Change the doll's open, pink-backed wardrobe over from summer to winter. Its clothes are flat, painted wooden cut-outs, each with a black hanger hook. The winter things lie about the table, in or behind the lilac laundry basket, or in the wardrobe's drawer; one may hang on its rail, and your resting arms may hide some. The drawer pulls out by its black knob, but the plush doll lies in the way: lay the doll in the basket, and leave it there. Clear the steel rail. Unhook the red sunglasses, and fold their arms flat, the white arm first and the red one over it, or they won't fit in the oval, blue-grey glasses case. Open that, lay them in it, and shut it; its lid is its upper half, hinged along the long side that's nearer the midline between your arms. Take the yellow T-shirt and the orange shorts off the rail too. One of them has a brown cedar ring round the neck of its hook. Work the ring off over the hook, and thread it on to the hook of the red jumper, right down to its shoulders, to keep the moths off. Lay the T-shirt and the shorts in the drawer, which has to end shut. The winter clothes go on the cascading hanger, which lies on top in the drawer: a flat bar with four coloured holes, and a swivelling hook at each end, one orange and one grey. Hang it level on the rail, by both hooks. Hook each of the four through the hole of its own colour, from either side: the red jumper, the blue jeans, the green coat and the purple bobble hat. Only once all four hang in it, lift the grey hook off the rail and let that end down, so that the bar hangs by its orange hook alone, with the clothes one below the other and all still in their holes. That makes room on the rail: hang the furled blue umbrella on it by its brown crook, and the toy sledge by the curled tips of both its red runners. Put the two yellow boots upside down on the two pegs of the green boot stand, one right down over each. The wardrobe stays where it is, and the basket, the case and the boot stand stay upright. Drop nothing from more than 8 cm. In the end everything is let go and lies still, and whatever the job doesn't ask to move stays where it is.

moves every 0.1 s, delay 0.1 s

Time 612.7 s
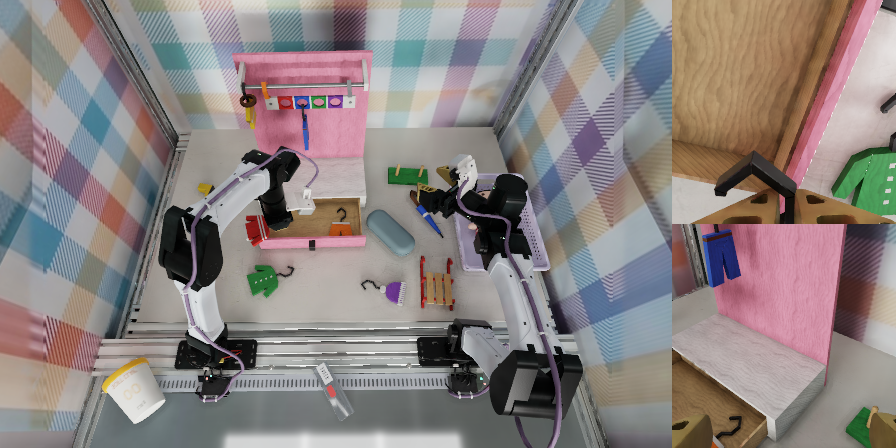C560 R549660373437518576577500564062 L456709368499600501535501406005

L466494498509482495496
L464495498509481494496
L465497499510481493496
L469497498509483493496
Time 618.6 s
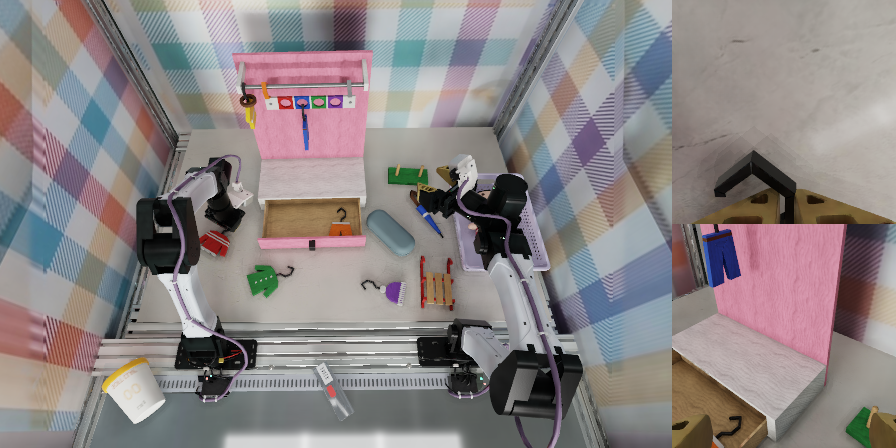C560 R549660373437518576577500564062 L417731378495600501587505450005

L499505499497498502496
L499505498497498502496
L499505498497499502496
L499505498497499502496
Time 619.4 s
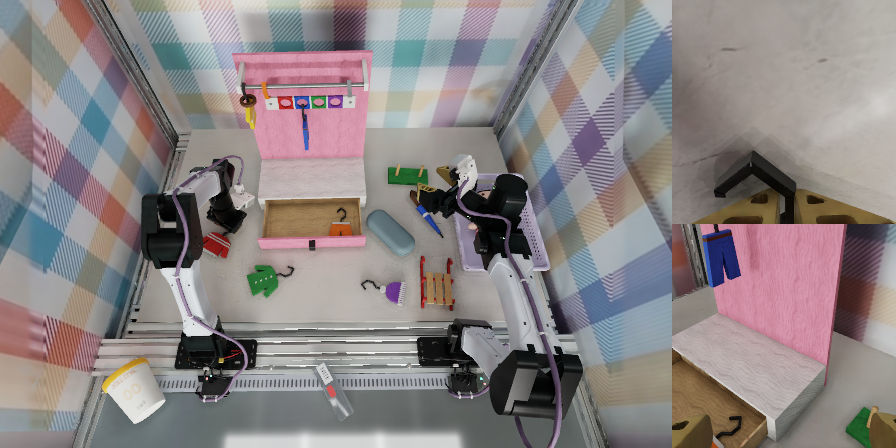C560 R549660373437518576577500564062 L417734378494600497587504450005

L498502497
L498502498
L498502497
L498502497
L498502497
L498502498
L498502498
L499502498
L499502498
L499502498
L499502498
L499502498
L499502498
L499501498
L500501498
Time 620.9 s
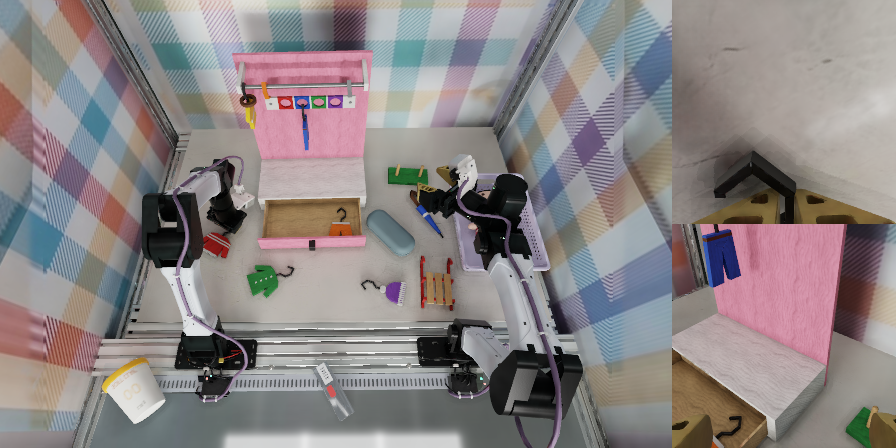C560 R549660373437518576577500564062 L417734378493600496587504451005

L500501498
L500501498
L501500498500500500516
L501500498500500500516
L501500498500500500512
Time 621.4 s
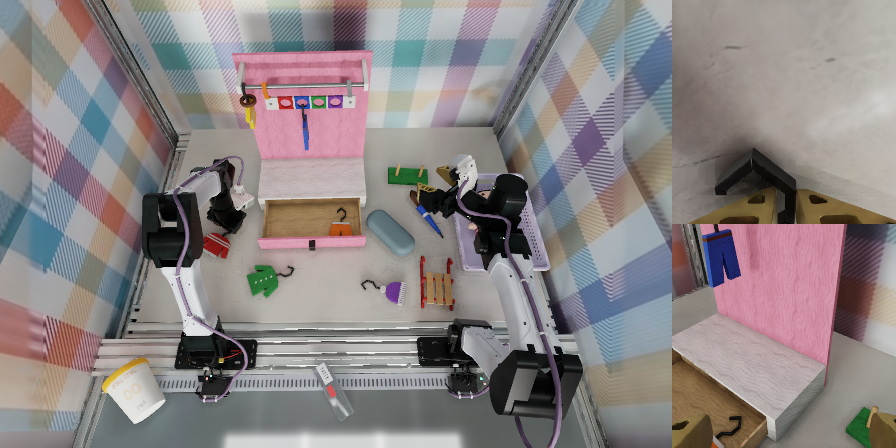C560 R549660373437518576577500564062 L416735378493600496587504451019

L501500498
L501499498
L501499498
L502490499503500500500
L502481499506500500500
L501463499510505500500
L499444499514509500500
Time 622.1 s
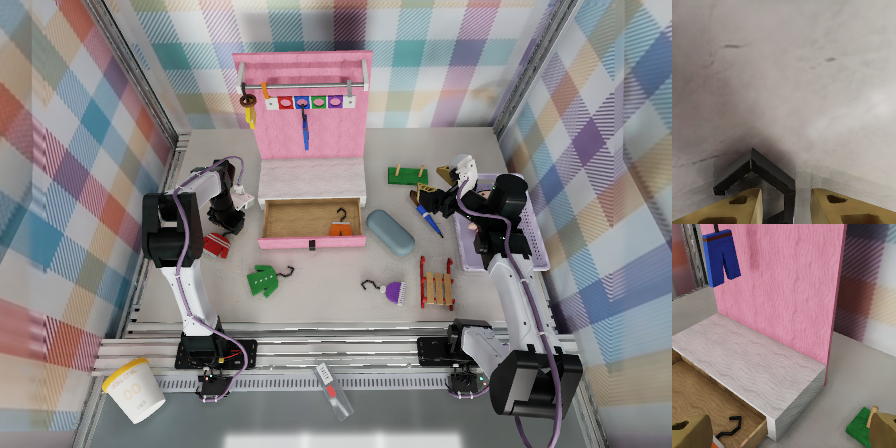C560 R549660373437518576577500564062 L416734377493600496587505452019

L496441495512517500500
L493450487507523501500
L497471469498524501500
L499485456492521501500
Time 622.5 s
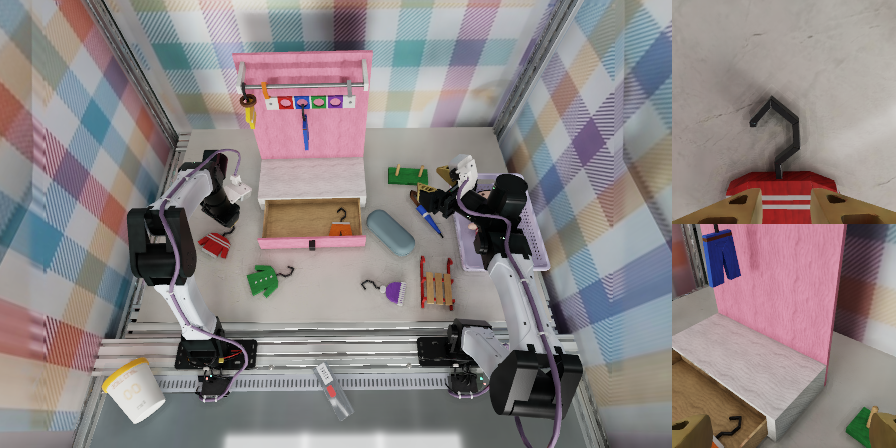C560 R549660373437518576577500564062 L416719377492599508579511439019

L502489446490518500500
L502488459493514500500
L509483463496513500540
L517482464498514500540
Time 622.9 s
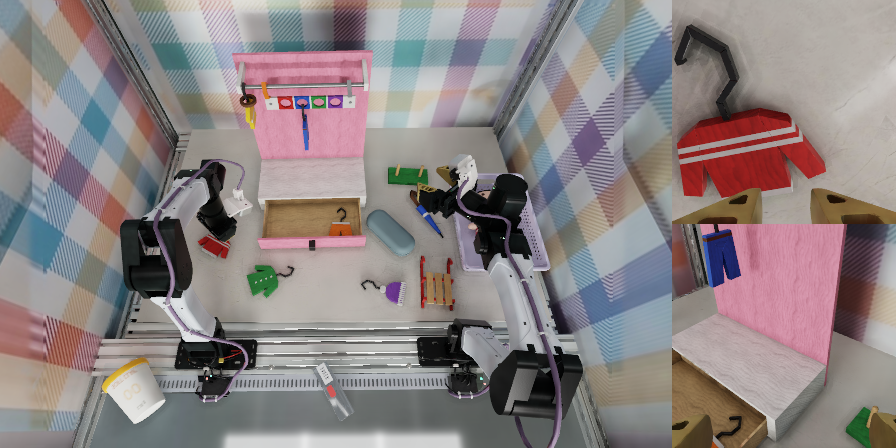C560 R549660373437518576577500564062 L416718365493600499571505430038

L523482457498515500540
L518484465499513500526
L518484467500512500515
L521485467500512499500
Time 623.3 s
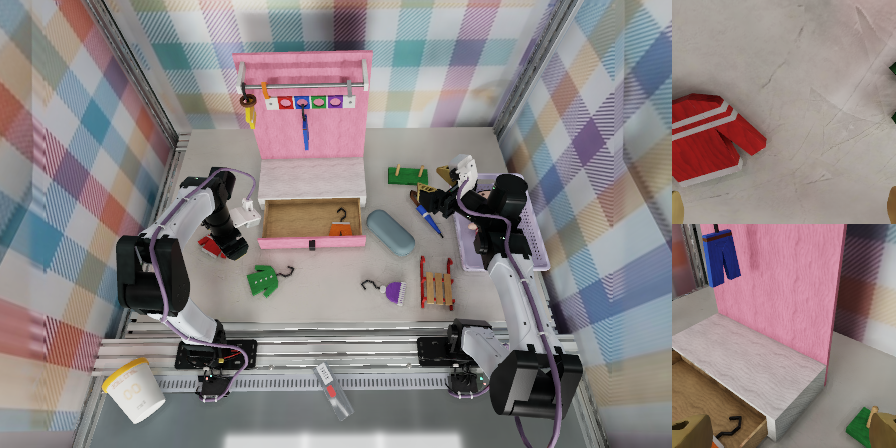C560 R549660373437518576577500564062 L423715356492600498562504422082

L527484461499514499500
L521485468500511499500
L518492466500511497500
L516498463500511496500
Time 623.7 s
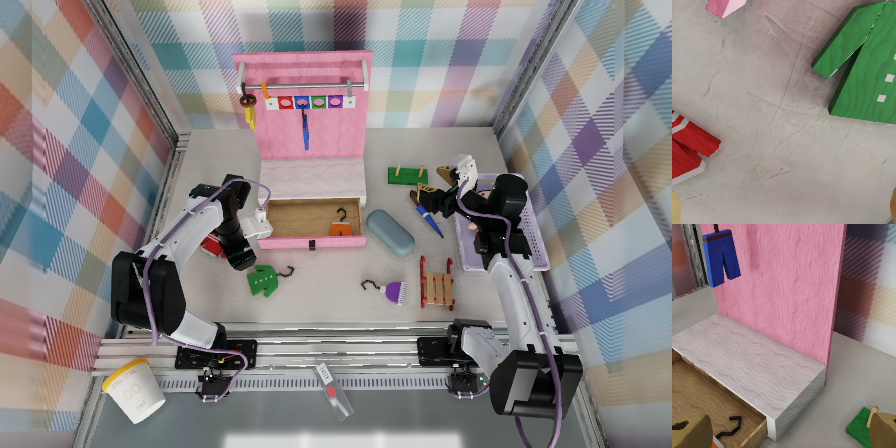C560 R549660373437518576577500564062 L431712348492600499551504414082

L518501461500512495500
L517498470501511494500
L511504480501507494500
L506510486501504495500
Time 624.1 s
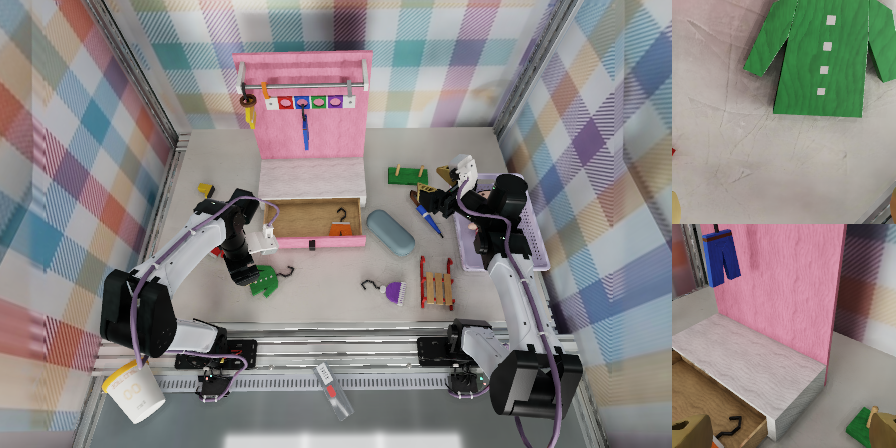C560 R549660373437518576577500564062 L435713339494600500542502409082

L506514489501504495500
L508511495503504495500
L509507500505504494500
L508506501505504494500
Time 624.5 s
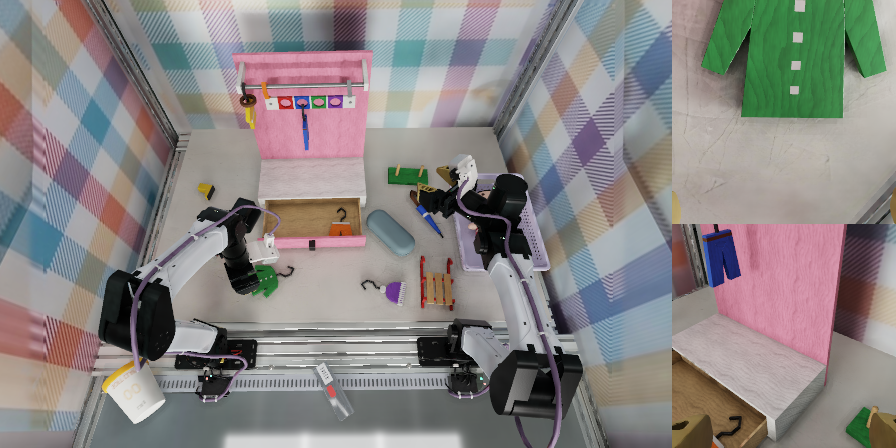C560 R549660373437518576577500564062 L435717335493600496541499409082

L507506500505503495500
L507506499505504495500
L508506499504504495500
L507503500504504495500
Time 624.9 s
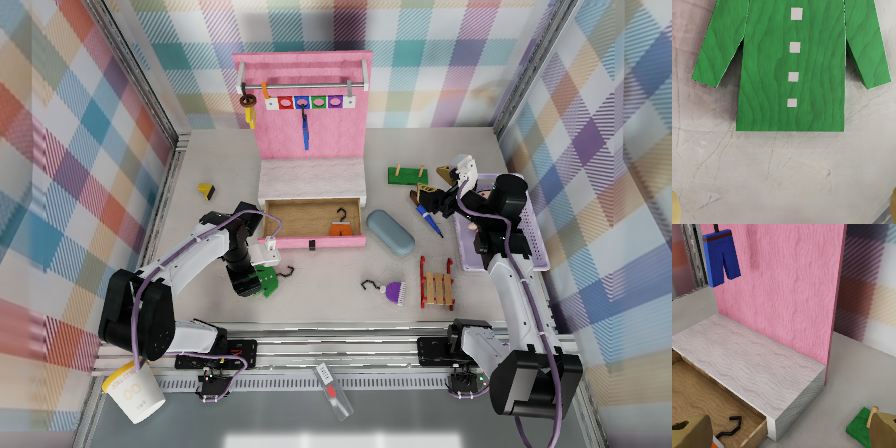C560 R549660373437518576577500564062 L435721335494600497540499408082

L507500501504503495500
L506499501504503495500
L506499500504503495500
L506499499503503495500
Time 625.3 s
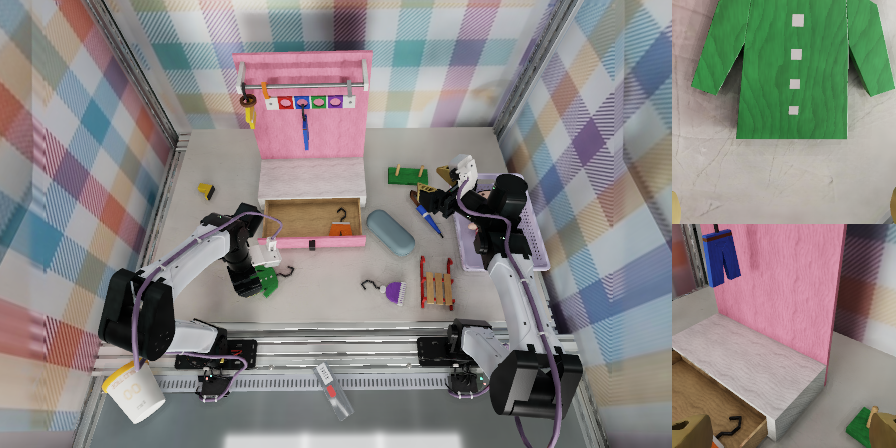C560 R549660373437518576577500564062 L436721335495600498540500408082

L505498499503503495500
L505498499503503496500
L505497499503503496500
L505497500503503496500
L505497500503503496500
L505497500503503496500
L505498499503503496500
L505498499503503496500
L505498499503503496500
L504498500503503496500
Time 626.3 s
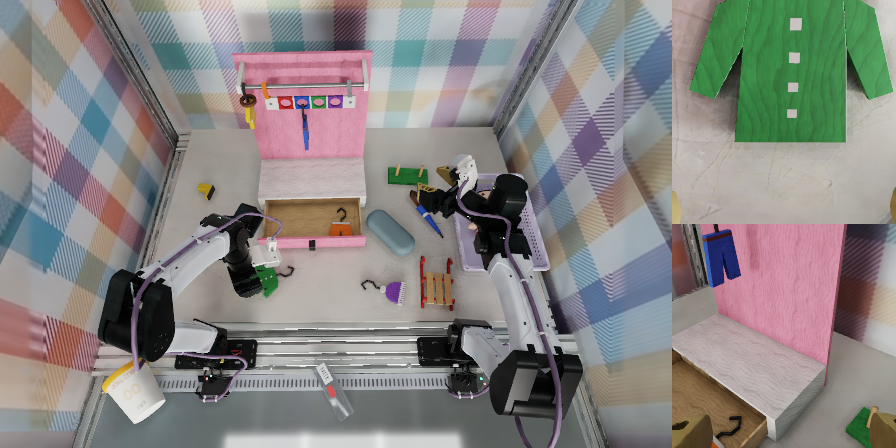C560 R549660373437518576577500564062 L436721335496600498540500408082

L504498500503503497500
L504498499503503497500
L503498499502502497500
L503498499502502497500
L503498500502502497500
L503498499502502497500
L503498499502502497500
L503498499502502497500
L503498499502502497500
L503498499502502497500
L503498500502502497500
L502499500
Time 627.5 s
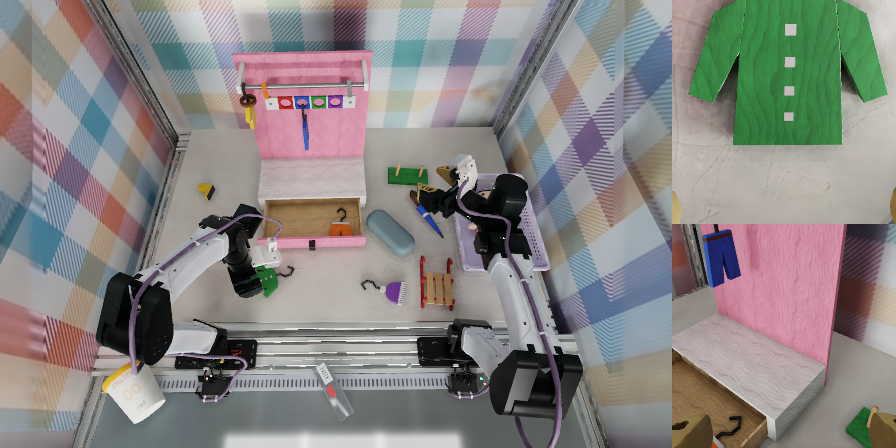C560 R549660373437518576577500564062 L437721335498600500539501408082

hold
L501510501508501497500
L502518502515501495500
L502516502515500495500
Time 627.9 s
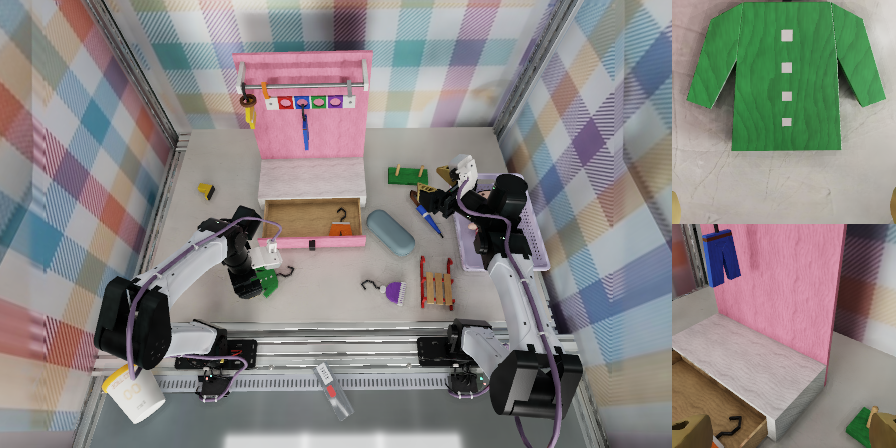C560 R549660373437518576577500564062 L436724333500600504538504408082

L504512509511500497500
L505511514507500498500
L504510512504500499500
L502513507499500501500
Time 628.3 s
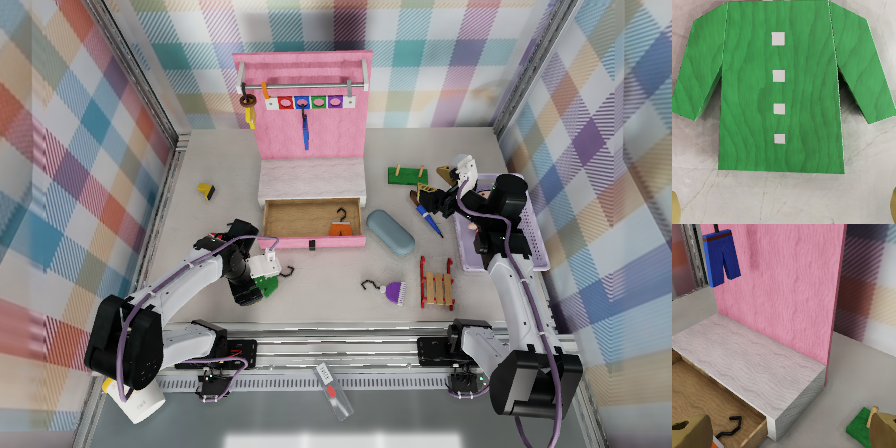C560 R549660373437518576577500564062 L437727334503599512537510408082

L501513505496500502500
L501513504494500503500
L501511504494500503500
L501509505495500503500
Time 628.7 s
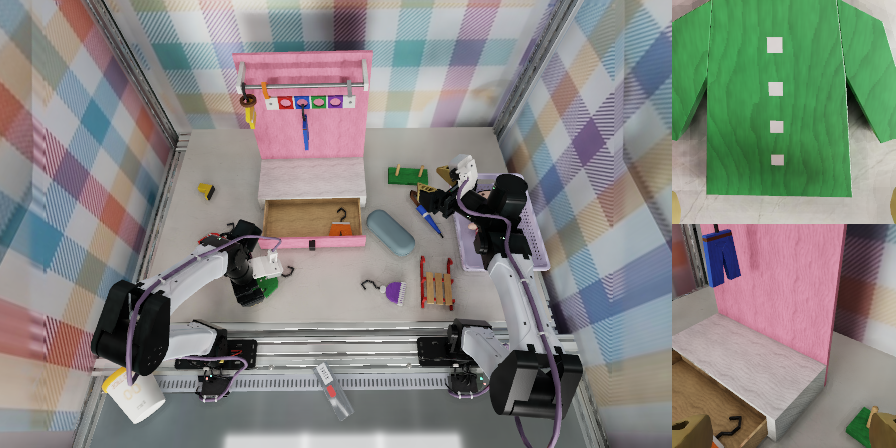C560 R549660373437518576577500564062 L437731333501600506537506407082

L502507507495500502500
L503504510497500502500
L503501511
L503498510
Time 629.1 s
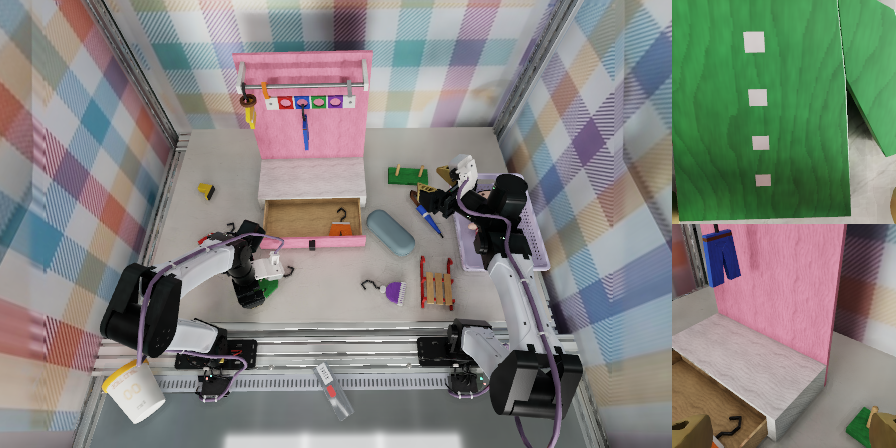C560 R549660373437518576577500564062 L437735332498600499537500407082

L503498509
L503498509
L503497509
L502498509
L502498509
L502497509
L503497509
L502497509
L502498509
L502498509
L502498509
L502498509
L502498509
L502498508
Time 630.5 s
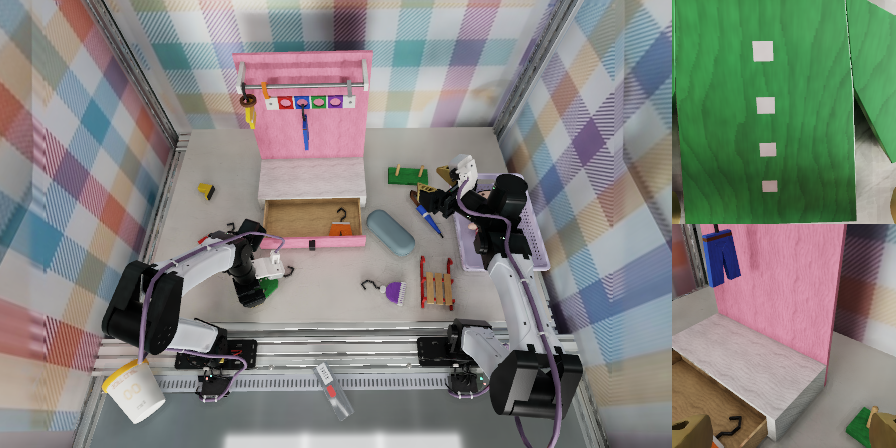C560 R549660373437518576577500564062 L437734333498600499537500407082

L501499505
hold
hold
L499502500499500501500
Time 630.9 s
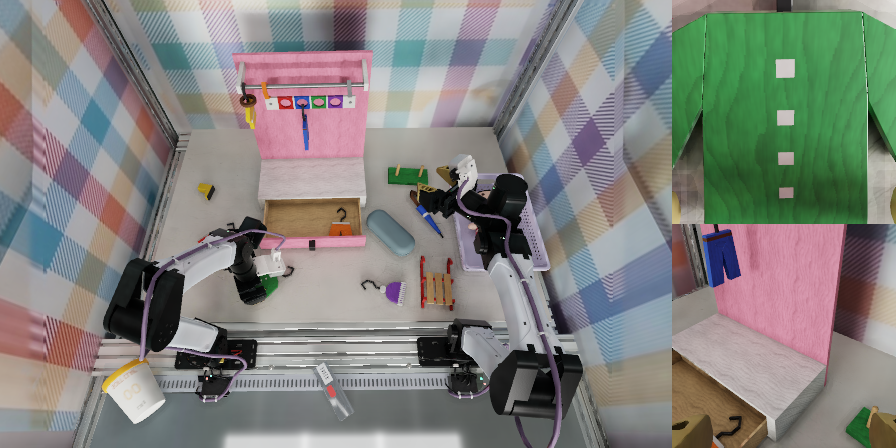C560 R549660373437518576577500564062 L437734335499600500537501407082

L499504500498500501500
L499503500
hold
L500500501500500501460
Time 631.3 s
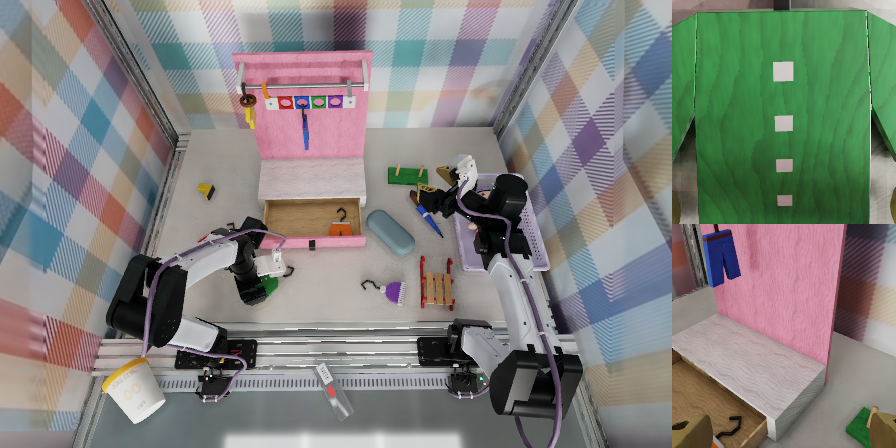C560 R549660373437518576577500564062 L437735334498600498537499407082

L499500500499500501460
L499500500500499501460
L499500500500499501460
L499500499500499501460
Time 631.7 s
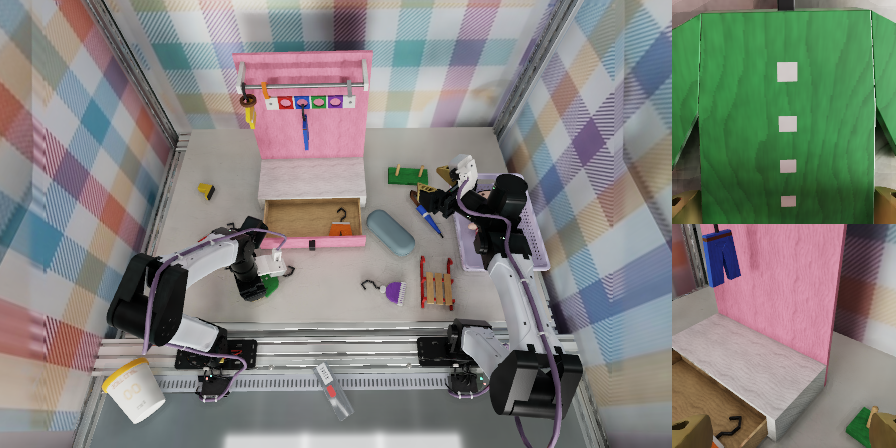C560 R549660373437518576577500564062 L437735335498600498537499407063

L499500499500499501460
hold
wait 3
R488503493501504507473 L499486500
R475505486501507514473 L499472500
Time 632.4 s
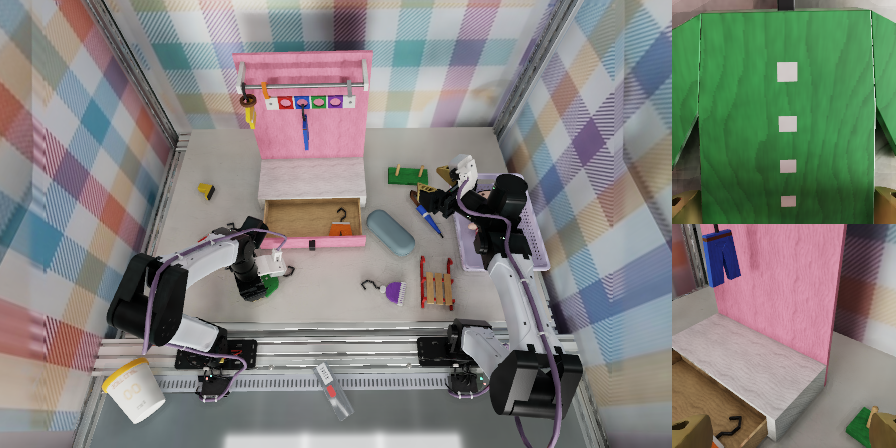C560 R548660373437517576577501563049 L438735335497600499537500407063

R478504486502507513486 L499473499
R483495490504510514500 L501466498501499498490
R489490496505514515500 L502462495500498497490
R484495493504514517500 L505455496500498496490
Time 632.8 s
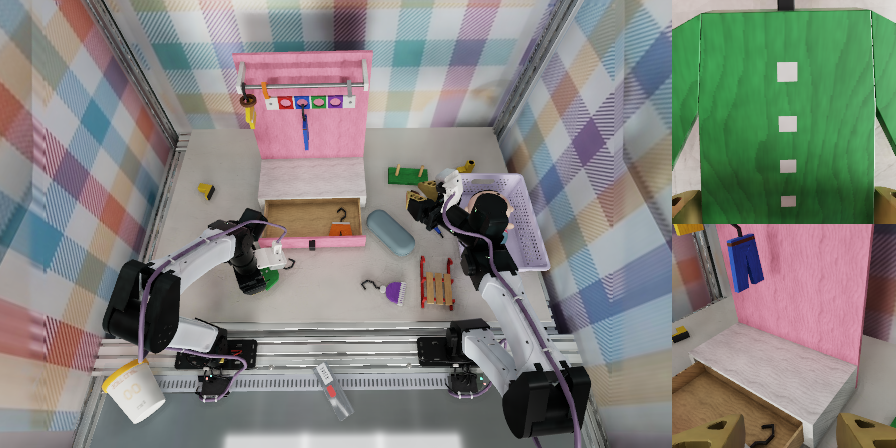C560 R538664367438511578578510561035 L439726338499600502537502407063

R491495495503511514500 L505465495499498496490
R493493497504514516500 L514472497501497491490
R489493495504516518500 L522476499502495487490
R485494491504514518500 L525476503504495486490
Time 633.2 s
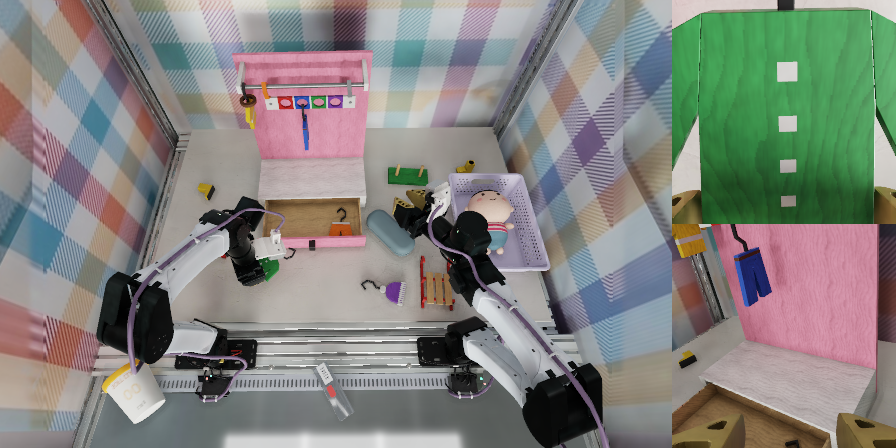C560 R530666363441504581580519557035 L442717340503600505538504408063

R487492508502515514500 L531471510507494483490
R492489527501517510500 L533470514509494480490
R494489531500515508500 L531473514508494481490
R497485521502511507500 L534471518510494480490
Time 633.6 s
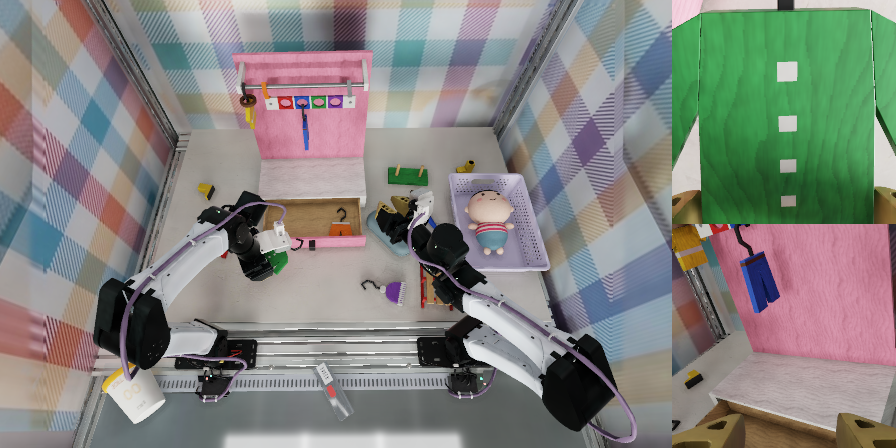C560 R523672366449506586584526548035 L449711342515598511543503410063

R504474509506508508500 L538468522512495479490
R505468504508506508500 L537469522512495479490
R503473503507504507500 L539467525513496478490
R502476502506503506500 L541465527513496477490
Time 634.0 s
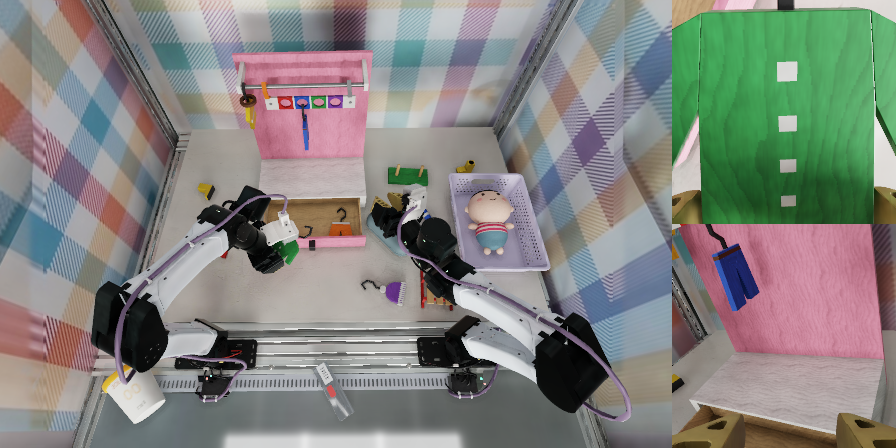C560 R524671368453505588585527545035 L456706346526595518547503412063

R501478501505502506500 L540465527513497478490
R501479501505502505500 L543464529513497477490
R501479501505502505500 L545465531513498476490
R501479501505502505500 L545467531513499476490
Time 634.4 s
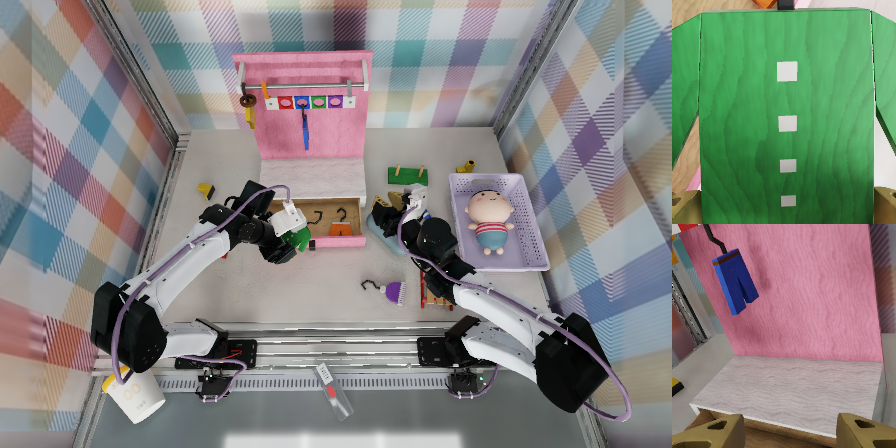C560 R524671368453504588586527544035 L466701352540588527550504414063

R501479501505502505500 L546468533512500476490
R501479501505502505500 L548469535512500476490
R501481501504501505500 L549468535512501476490
R501487500503501504500 L550466536513502475490
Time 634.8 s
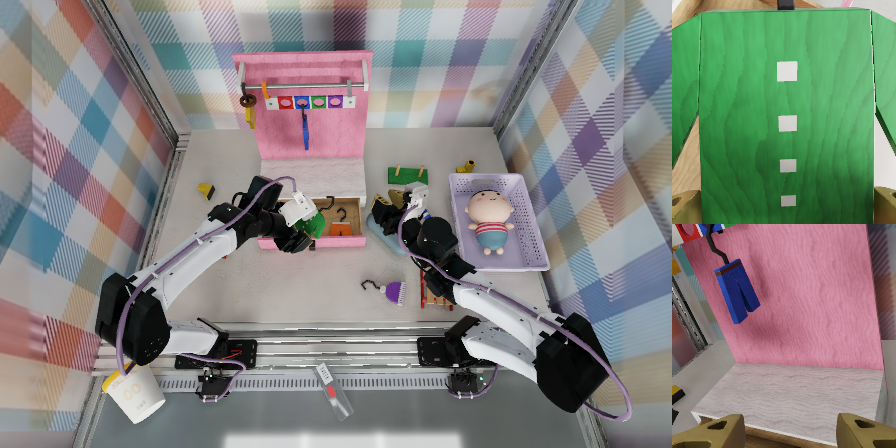C560 R524668369454501589585528544035 L477697359552579533552501415063

R501493500 L550463536513503475490
R501497499 L551462537514503474490
R501497499 L551460536514503474490
R500498499 L551459535515504474490
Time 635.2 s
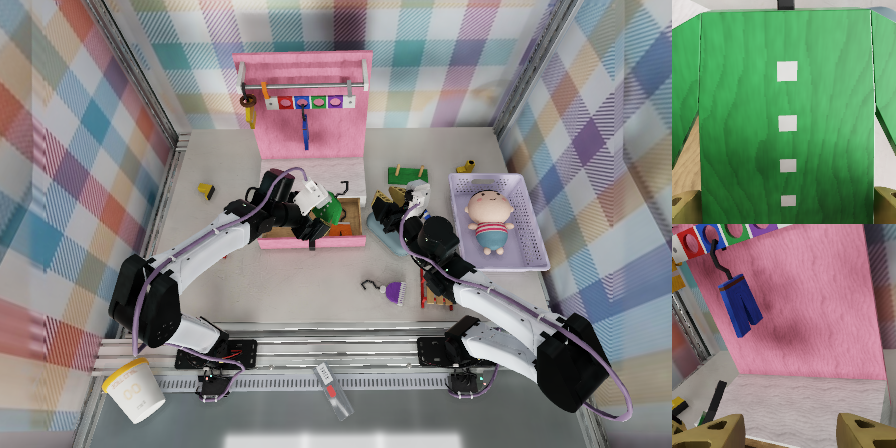C560 R524666369454499589585529544035 L490694368566565537551498414063

L548458533515504475490
R500498499 L538460527513503478490
R500498499 L533461523512503480490
L529463520512503482490
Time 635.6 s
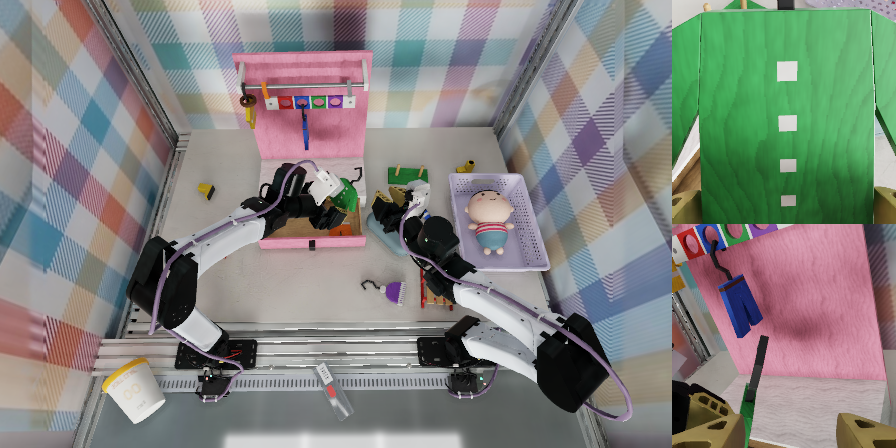C560 R524666369454499589585529544035 L501691375575553540550496413063

L528465519511503483490
L525468516510503485490
L522469514510503486490
L519469513510503487490
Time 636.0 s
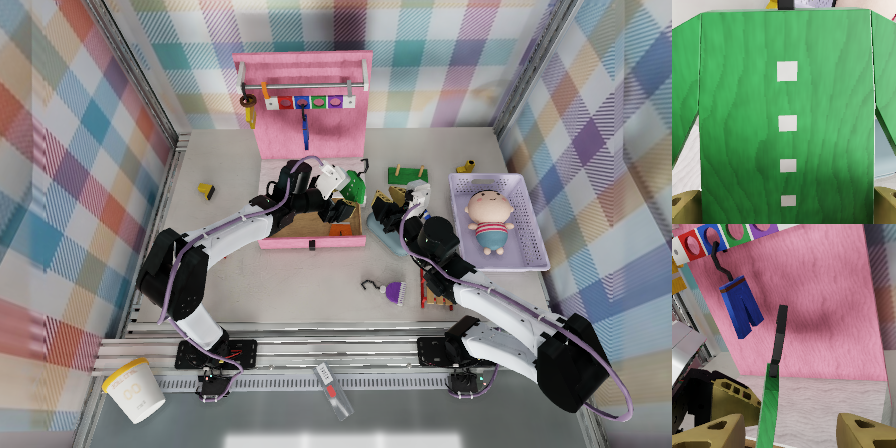C560 R524665369454498589585529544035 L506689379579545542549495413063

L517470512509503488490
L516472511509503488490
L516473510509503488490
L516474509508503489490
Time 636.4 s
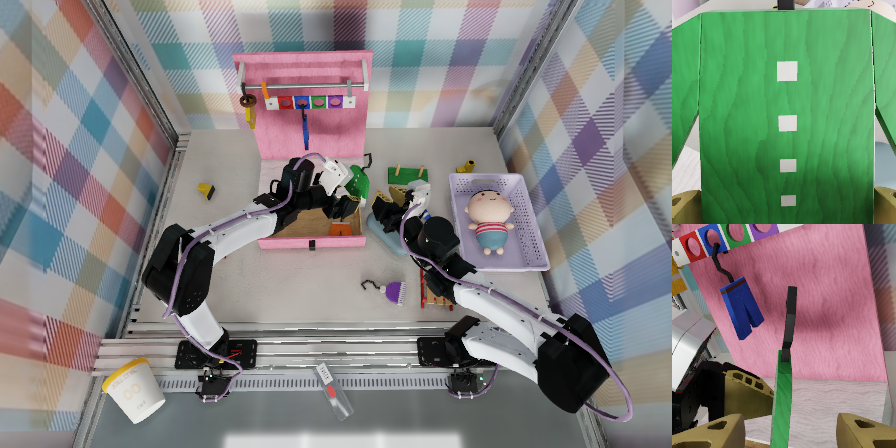C560 R524665369454498589585529544035 L509687381581541542549495413063

L514475507508503490490
L511474506508503491490
L509475505507503492490
L508477505507502492490
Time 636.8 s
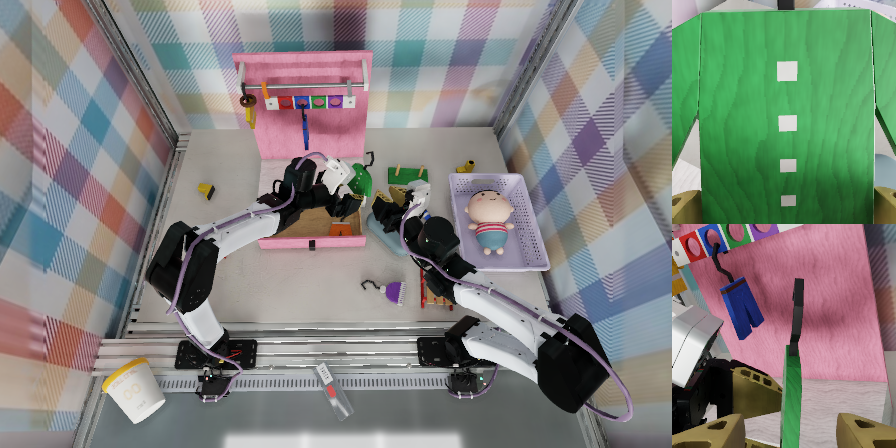C560 R524665369454498589585529544035 L511687382582538542548494412063

L507478505507502493490
L507479504506502493490
L507480504506502493490
L507480504506502493490
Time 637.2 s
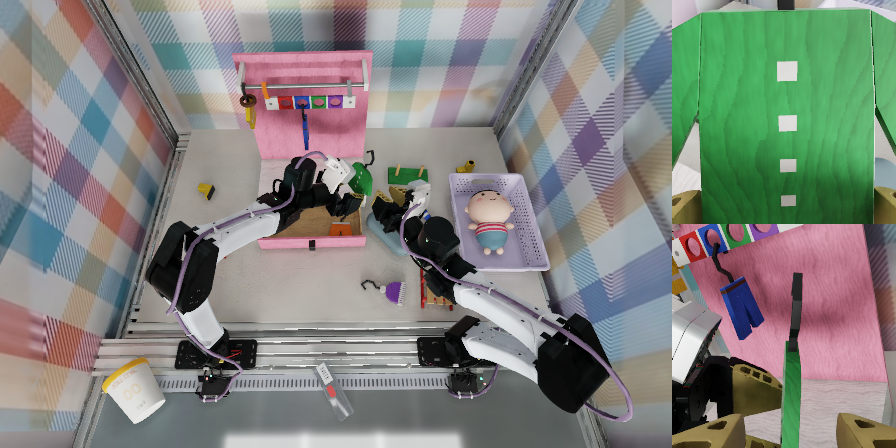C560 R524665369454498589585529544035 L511686382582538542548494412063

L507480504506502493490
L507480504506502494490
L507480504507503494490
L507480504507503494490
L507480504506503494490
L506480504507502494490
L506481504506502494490
L506482504506502494490
L506482504506502494490
L506482504506502494490
L506482504506502494490
L506482504506502494490
L506482503506502494490
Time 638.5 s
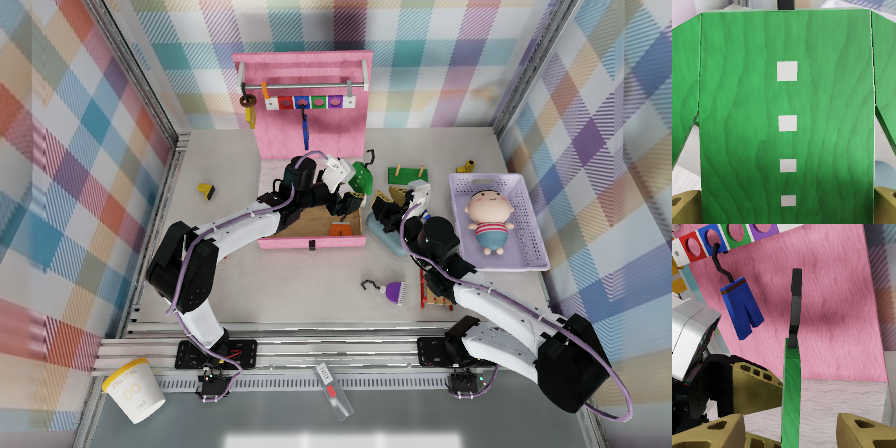C560 R524665369454498589585529544035 L511685382583536542547494412063

L504485503505502495490
L503489502504501497490
L502492502503501498490
L501494502
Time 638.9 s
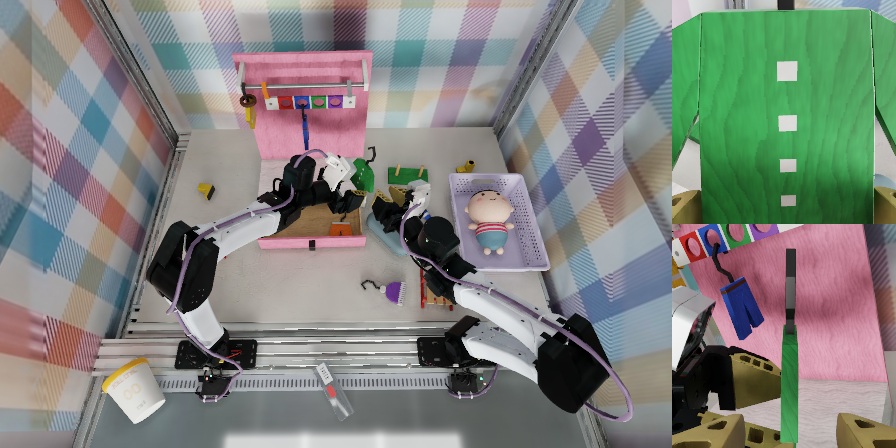C560 R524665369454498589585529544035 L512683383585533542546496411063

L501494502
L501495502
L501495502
R494504512498500498500 L500495502
R489506521496501497500 L500495502
R487507524496501497500 L500495502
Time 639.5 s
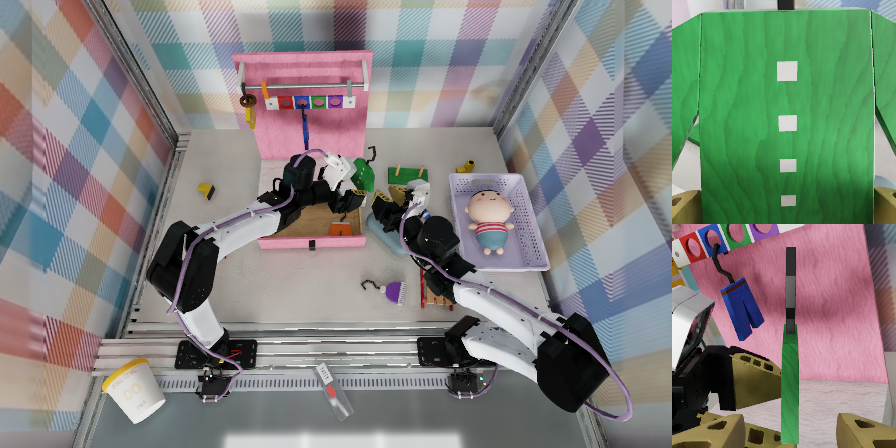C560 R523665370454499589585529544035 L512682383585532542546496411063

R489509523496501497500 L500496502
R492508520496501497500 L500496502
R493506518497501498500 L500496502
R494506516497501498500 L500497502
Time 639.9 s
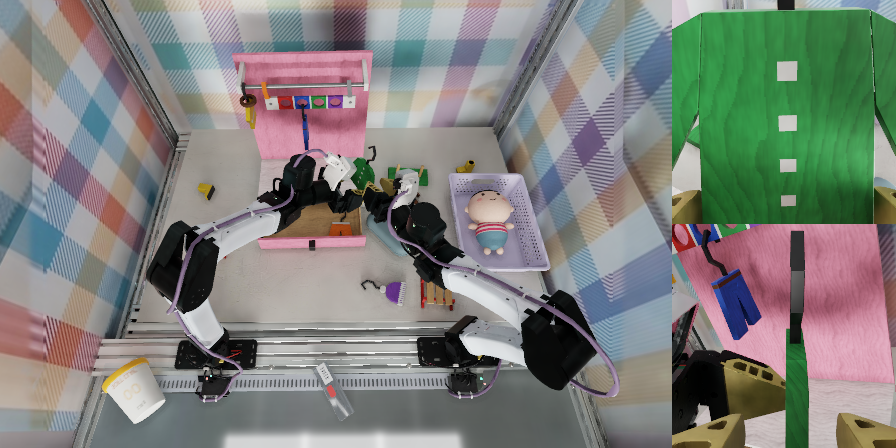C560 R518666377454503589586528543035 L513682383585532542545496411063

R496509515497501498500 L500497502
R497509514497501498500 L500497502
R497509513497501498500 L500497502
R498508513497501498500 L500497502
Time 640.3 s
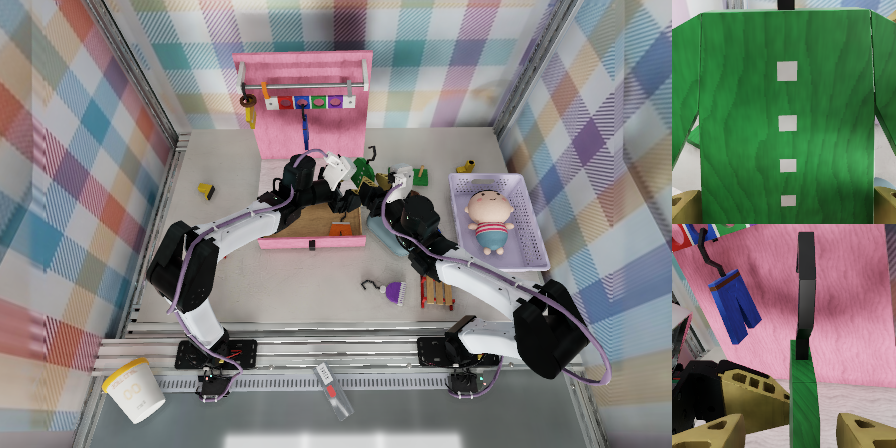C560 R516666379454504589586528543035 L513682383585532542545496411063

R498508514497502498500 L500497502
R499509512497502498500 L500497502
R501510510497502498500 L500498501
R503511507497502498500
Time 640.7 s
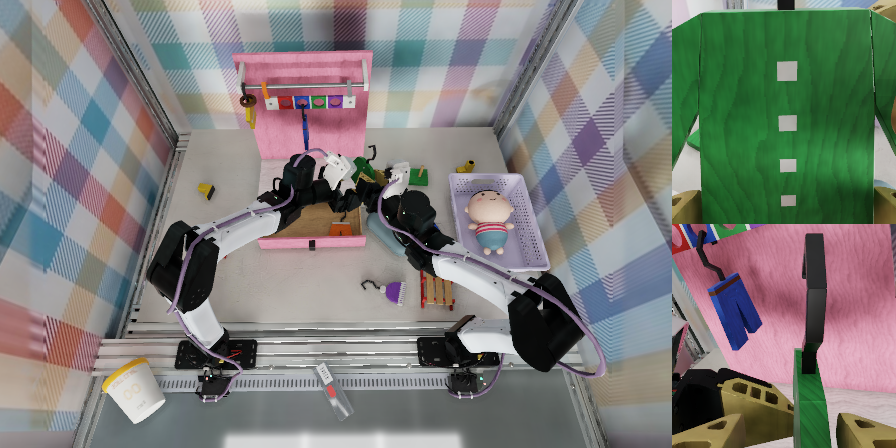C560 R515665381455504589586528543035 L513681383585531542545496411063

R503510507497501498500
R503510507497501498500
R503510507497501498500
R503511506497501498500
R502511506497501498500
R501510505497501498500
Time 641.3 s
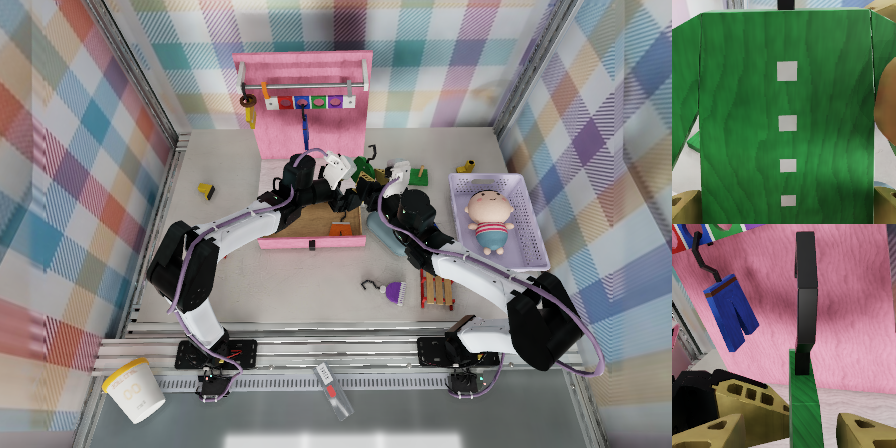C560 R515666382455505589586528542035 L513681383585530542545496411063

R501509504
R501509503
R501509503
R501510503
R501510503
R501510503
R501510503
R501510503
R501509503
R501509502
R500508501
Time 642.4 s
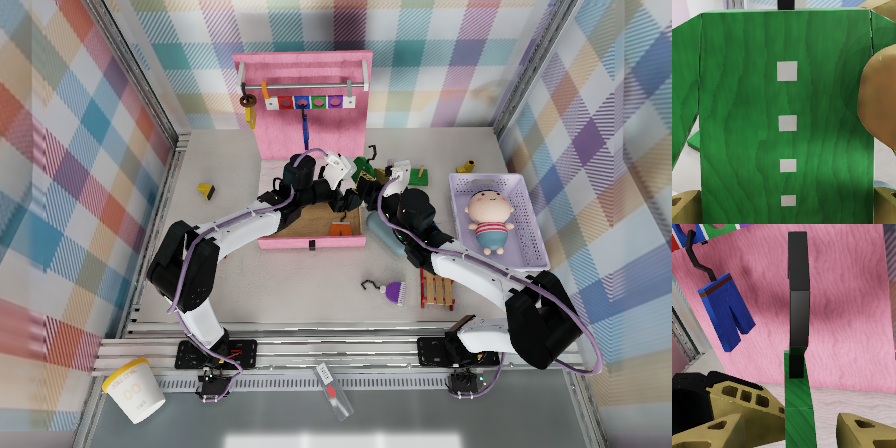C560 R516666383456505590587529541035 L513681383585531542545497411063

R500507501
R500507501
R500507500
R500507500
R500507500
R500507500
R500508500
R500507500
R500507500
R500507500
R500507500
R500507500
R500507500
R500507500
R500507500
R500506500
R500506500
R500506500
R500505500
R500505500
R500505500
R500505500
R500505500
R500505500
R500505500
R500505500
R500505500
R500505500
R500505500
R500505500
R500505500
R504503492500499500500
R508502485501499501500
R511501479
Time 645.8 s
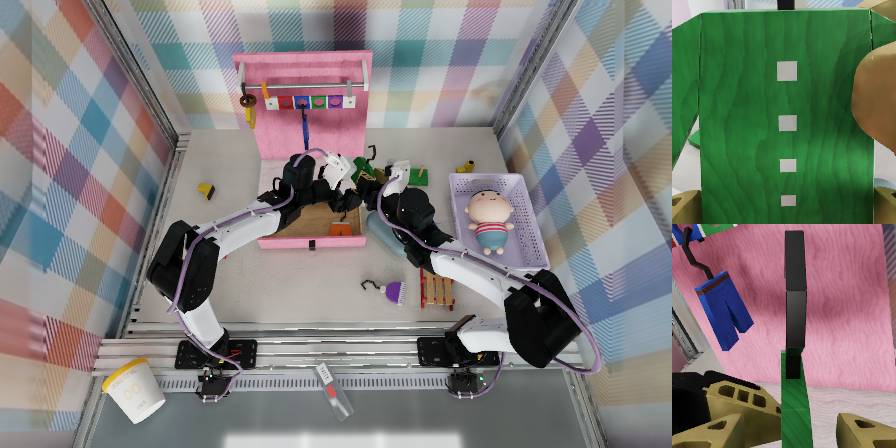C560 R516667383456506590587529540035 L513682383585531542545497411063

R511498477503499501500
R508493479504498502500
R505489485505498503500
R504487486506498503500
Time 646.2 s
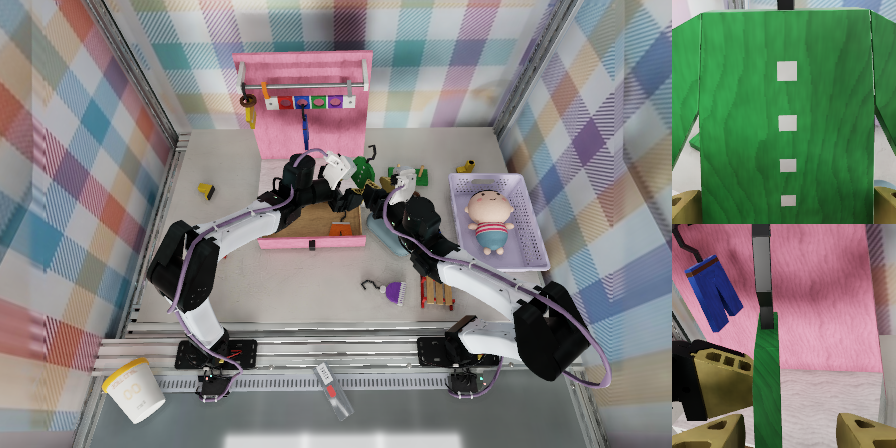C560 R520670379458508590588528539035 L513681384585530542545497411063

R504485485506498504500
R504484484507497504500
R504481484507497504500
R503478484508497505500 L499502499
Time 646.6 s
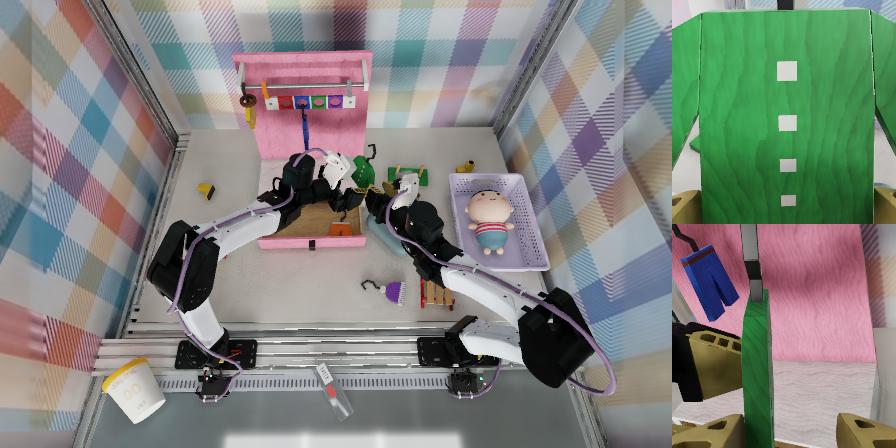C560 R521672377458510590588528538035 L513681384585530543546497411063

R502476485509497506500 L499503499
R501475488509497506500 L499503499
R500475490509497506500 L499503499
R499474491509498506500 L499503500
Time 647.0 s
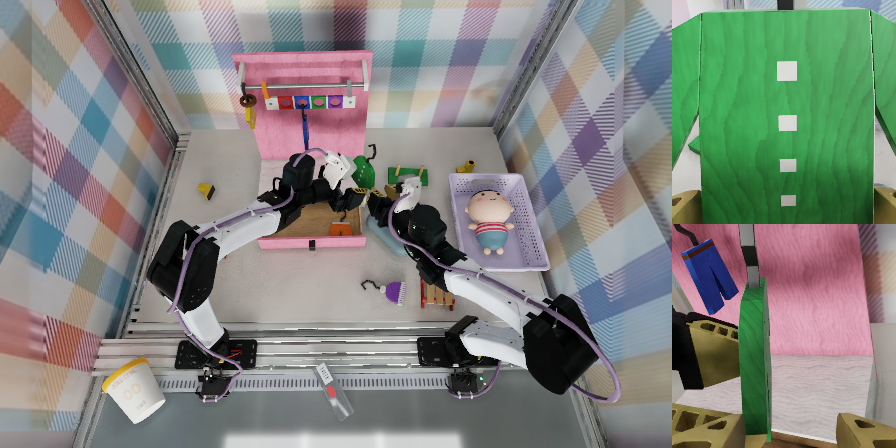C560 R522673375458511590588528538035 L513681384586530542545497411063

R499474491509498506500 L499503500
R499474491509498506500 L499503500
R498474491509497506500 L499503500
R498474491509497506500 L499503500
R498474491510497506500 L499503500
R499474491510497506500 L499503500
R499474491510498506500 L499503500
R499474491509498506500 L499502500
R499473492510498506500 L499503500
R498473492510497506500 L499502500
R498473491510497506500 L499502500
R498473491510497506500 L499503500
R499473492510498506500 L499502499
R499473492510498506500 L499502500
R499473492510498506500 L499502500
R499473492510497506500 L499502500
R498473492510497507500 L499503500
R498473493509498507500 L499503500
R498474494509498506500 L499503500
